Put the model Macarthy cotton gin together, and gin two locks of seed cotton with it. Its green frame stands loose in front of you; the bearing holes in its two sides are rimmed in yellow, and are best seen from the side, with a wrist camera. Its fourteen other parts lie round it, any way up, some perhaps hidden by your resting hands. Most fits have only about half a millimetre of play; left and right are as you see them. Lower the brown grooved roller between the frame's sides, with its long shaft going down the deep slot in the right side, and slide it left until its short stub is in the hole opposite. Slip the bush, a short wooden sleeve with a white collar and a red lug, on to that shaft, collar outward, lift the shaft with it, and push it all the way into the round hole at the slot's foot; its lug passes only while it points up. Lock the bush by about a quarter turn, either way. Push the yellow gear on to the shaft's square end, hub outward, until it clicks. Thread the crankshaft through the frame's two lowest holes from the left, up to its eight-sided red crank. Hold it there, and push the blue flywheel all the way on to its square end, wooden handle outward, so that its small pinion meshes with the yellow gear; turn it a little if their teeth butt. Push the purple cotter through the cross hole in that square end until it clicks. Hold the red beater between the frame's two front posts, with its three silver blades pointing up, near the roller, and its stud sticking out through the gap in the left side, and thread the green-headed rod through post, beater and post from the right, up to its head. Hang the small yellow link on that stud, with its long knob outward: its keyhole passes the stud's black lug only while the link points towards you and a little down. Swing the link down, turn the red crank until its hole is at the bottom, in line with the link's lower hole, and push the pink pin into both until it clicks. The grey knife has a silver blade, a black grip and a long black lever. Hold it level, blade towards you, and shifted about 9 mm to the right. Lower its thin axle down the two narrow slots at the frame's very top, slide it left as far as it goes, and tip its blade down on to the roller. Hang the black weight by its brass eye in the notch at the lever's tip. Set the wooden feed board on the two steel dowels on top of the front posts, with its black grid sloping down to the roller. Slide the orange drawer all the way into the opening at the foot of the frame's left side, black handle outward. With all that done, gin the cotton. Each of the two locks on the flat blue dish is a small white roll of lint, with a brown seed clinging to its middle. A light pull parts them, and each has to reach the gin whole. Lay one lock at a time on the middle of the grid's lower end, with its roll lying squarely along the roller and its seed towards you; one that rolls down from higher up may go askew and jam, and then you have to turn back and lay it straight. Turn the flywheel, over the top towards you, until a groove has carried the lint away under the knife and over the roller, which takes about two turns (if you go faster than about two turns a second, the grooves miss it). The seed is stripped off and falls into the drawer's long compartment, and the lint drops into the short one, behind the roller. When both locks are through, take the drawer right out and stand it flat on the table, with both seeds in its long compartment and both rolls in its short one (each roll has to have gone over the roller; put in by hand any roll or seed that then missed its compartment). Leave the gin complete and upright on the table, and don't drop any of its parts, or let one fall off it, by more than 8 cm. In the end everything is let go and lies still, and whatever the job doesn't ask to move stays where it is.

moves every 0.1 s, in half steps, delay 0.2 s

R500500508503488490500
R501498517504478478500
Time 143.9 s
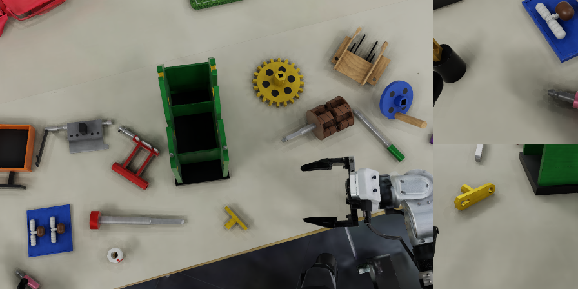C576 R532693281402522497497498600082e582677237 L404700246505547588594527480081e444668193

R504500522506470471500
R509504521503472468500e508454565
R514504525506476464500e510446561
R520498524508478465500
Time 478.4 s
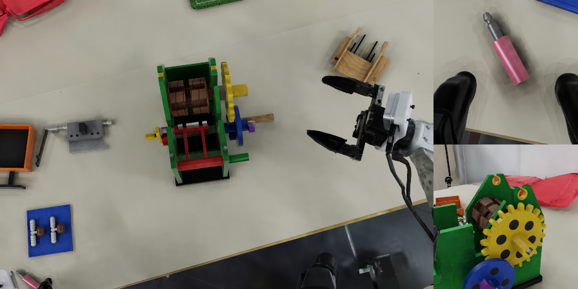C576 R532658308405490529529501596080e585666249 L418707240477587544590502544044e445659184

L500520506
L503514505
L503508503
L504504501
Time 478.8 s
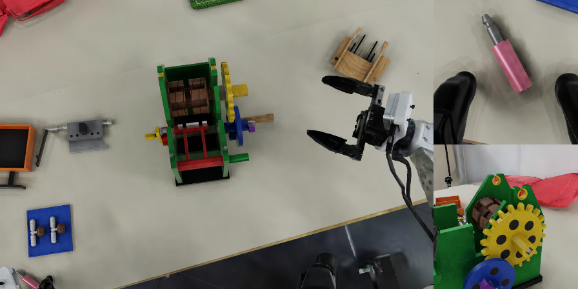C576 R532658308405490529529501596080e585666249 L417709241477587544590502544044e444660184

L504502501
L504502501
L506502502
L504502501
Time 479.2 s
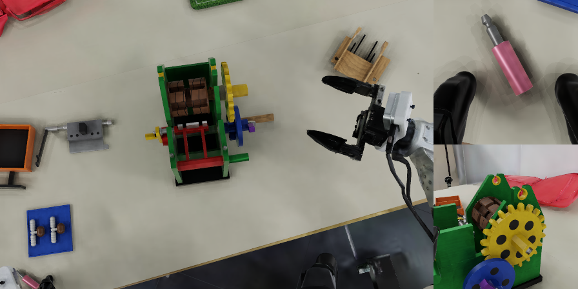C576 R532658308405490529529501596080e585666249 L417709241477587544590501544044e444660185

L504502501
L503500503
hold
hold
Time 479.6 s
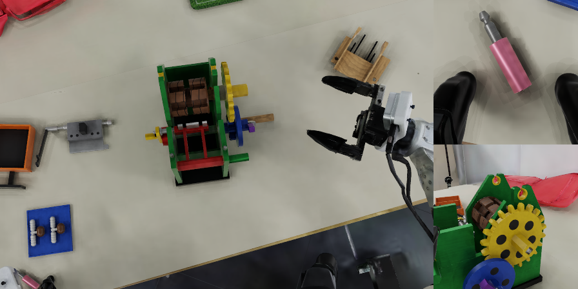C576 R532658308405490529529501596080e585666249 L418710241477587544590501544044e445660185

hold
hold
L500500500500502500460
L500500500500500500460
L498500499499500502470
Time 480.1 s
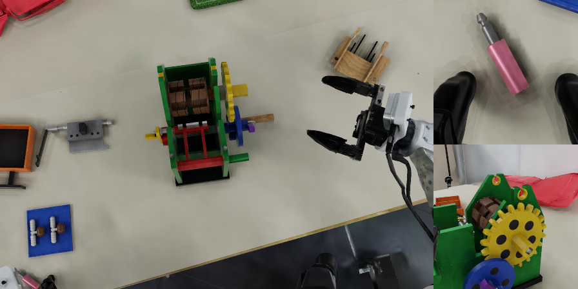C576 R532658308405490529529501596080e585666249 L418710241478587544590501544037e444660185

L499500498499500502485
L500500500500500500486
L501500498500500500486
L498490499
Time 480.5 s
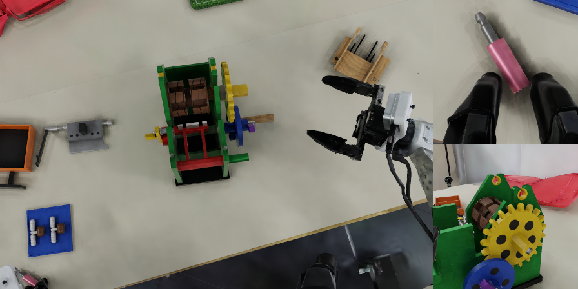C576 R532658308405490529529501596080e585666249 L418710242478587545590501543015e444660185

L498482499
L500458500
L504438501
L506452502
